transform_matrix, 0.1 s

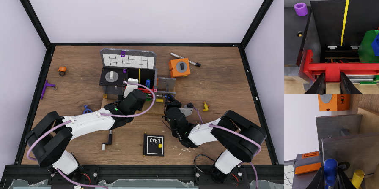R 323 -105 109, 96 11 -27, -27 0 -96, 14. L 332 64 142, 86 -9 -51, -9 -100 1, 16. Camera -178 25 979, 51 -1 -86, 0 -100 1
right matrix: 0.109 -0.269 0.957 0.323 -0.994 0.003 0.114 -0.105 -0.033 -0.963 -0.267 0.109; gripper: 0.014
left matrix: 0.509 -0.094 0.855 0.332 -0.041 -0.996 -0.085 0.064 0.860 0.009 -0.511 0.142; gripper: 0.016

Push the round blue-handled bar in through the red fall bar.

right matrix: 0.087 -0.261 0.961 0.327 -0.995 0.016 0.095 -0.097 -0.041 -0.965 -0.259 0.109; gripper: 0.009
left matrix: 0.514 -0.111 0.851 0.330 -0.047 -0.994 -0.101 0.062 0.856 0.012 -0.516 0.142; gripper: 0.000
